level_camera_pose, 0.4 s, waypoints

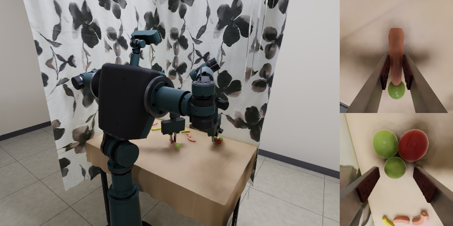R 299 622 1224, 13 97 21, -48 25 -84, 49. L 20 617 1168, -1 100 -2, 88 1 47, 17. Camera 656, 0 34 94, 100 0 0
R575655556513597521452525416049 L505654542499600498588501547017

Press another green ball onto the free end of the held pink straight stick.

R575659556514597521451525416050 L505654542499600498588501547002
